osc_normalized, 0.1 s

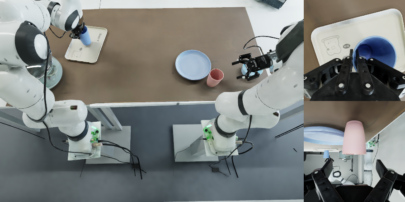R 271 -463 125, -7 90 -43, -100 -8 -1, 88. L 563 446 102, 18 27 -95, 90 -44 5, 8. Camera -251 -1 930, 40 0 -92, -2 -100 0

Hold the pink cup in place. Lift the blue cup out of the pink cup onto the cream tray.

[0.002, 0.001, 0.001, 0.000, 0.000, 0.000, -1.00, 0.001, 0.000, -0.005, 0.000, 0.000, 0.000, 1.00]
